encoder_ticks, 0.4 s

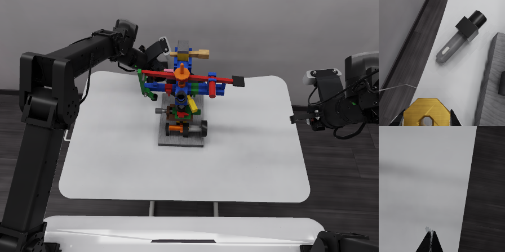R joints -2 76 56 -47 -3 -10, 305 -308 190, 38 5 -92, 14 -99 0, 0. L joints -12 151 126 -37 37 52, 553 67 57, 19 -67 -71, -96 -29 1, 38. Camera 0 -1 700, 48 -2 -88, 1 -100 3
2027,2908,2689,1518,2010,1934,0,1909,3768,3478,1630,2471,2638,38

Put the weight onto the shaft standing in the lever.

2027,2908,2689,1518,2010,1934,0,1909,3768,3480,1632,2474,2638,0
